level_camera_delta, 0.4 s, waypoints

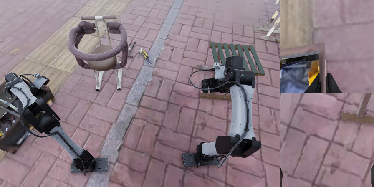R 370 659 497, -1 87 48, 100 -1 4, 98. L -593 813 577, 5 84 54, 90 19 -39, 7. Camera 978, 0 82 57, 100 0 0

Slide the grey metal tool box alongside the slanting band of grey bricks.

R500500500 L533488491500505495493
